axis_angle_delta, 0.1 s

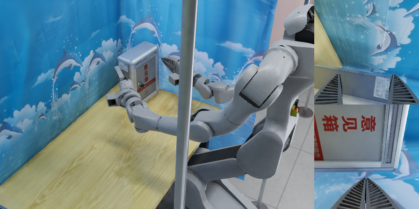R 661 -321 208, 94 -34 3, -3 2 100, 0. L 743 -50 207, 75 -65 -14, 18 0 98, 113. Camera -222 1163 1206, 42 -68 -60, -85 -53 0

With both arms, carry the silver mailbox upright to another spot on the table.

right position: 1.8 -0.5 0.1; rotation: 0.92 0.30 0.24 0.3
left position: 0.9 -1.1 0.1; rotation: 0.41 -0.45 -0.79 0.4; gripper: 11.2
